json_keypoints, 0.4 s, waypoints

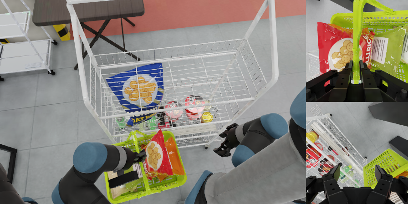R 301 -309 830, 8 25 -97, -80 60 9, 67. L 275 32 883, 5 -41 -91, -14 90 -41, 11. Camera 152 1 1651, 42 -7 -91, -15 -99 1
{"right": {"points": [291.5, -339.0, 945.9, 335.8, -335.2, 826.4, 267.0, -283.3, 833.8]}, "left": {"points": [268.5, 81.2, 992.2, 272.6, 45.9, 876.5, 276.9, 18.0, 889.3]}}

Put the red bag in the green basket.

{"right": {"points": [291.5, -339.0, 945.9, 335.8, -335.3, 826.3, 266.9, -283.3, 833.8]}, "left": {"points": [264.0, 72.4, 832.6, 266.1, 30.1, 719.9, 267.8, 12.0, 728.5]}}
